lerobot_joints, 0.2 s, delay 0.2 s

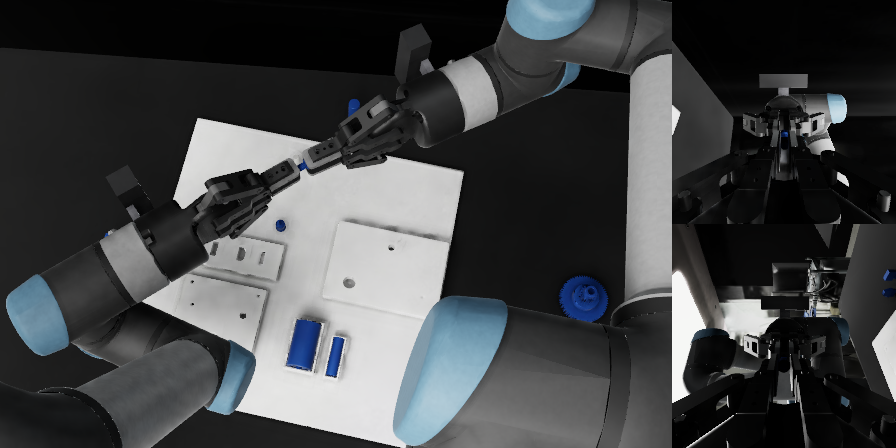R joints -188 -39 52 -13 -38 -90, 600 -1 256, -50 87 0, 0 1 -100, 11. L joints -200 -53 121 -248 -124 -90, 574 41 256, 60 -80 1, 0 1 100, 7. Camera 248 -43 1069, 32 2 -95, 8 -100 0
{"right_j1.pos": -187.9, "right_j2.pos": -38.8, "right_j3.pos": 52.0, "right_j4.pos": -13.0, "right_j5.pos": -37.9, "right_j6.pos": -90.2, "right_grip.pos": 13, "left_j1.pos": -199.8, "left_j2.pos": -53.0, "left_j3.pos": 120.5, "left_j4.pos": -247.7, "left_j5.pos": -123.6, "left_j6.pos": -90.2, "left_grip.pos": 8}

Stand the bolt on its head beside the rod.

{"right_j1.pos": -187.9, "right_j2.pos": -38.8, "right_j3.pos": 52.0, "right_j4.pos": -12.9, "right_j5.pos": -37.9, "right_j6.pos": -90.2, "right_grip.pos": 30, "left_j1.pos": -199.8, "left_j2.pos": -53.1, "left_j3.pos": 120.5, "left_j4.pos": -247.6, "left_j5.pos": -123.6, "left_j6.pos": -90.2, "left_grip.pos": 0}
